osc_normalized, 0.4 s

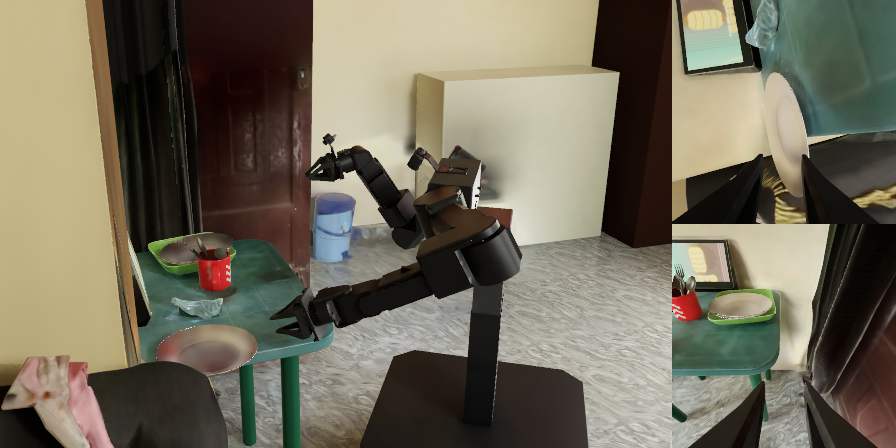R 577 -219 178, 80 53 -28, 56 -83 1, 31. L 420 536 69, 92 1 -39, -39 -2 -92, 30. Base. Camera -69 1862 813, 25 -91 -34, -97 -26 0

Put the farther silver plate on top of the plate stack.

[0.000, 0.000, 0.000, 0.000, 0.000, 0.000, 0.39, -0.066, 0.241, -0.093, 0.007, -0.001, 0.027, 0.39, 0.000, 0.000, 0.000]
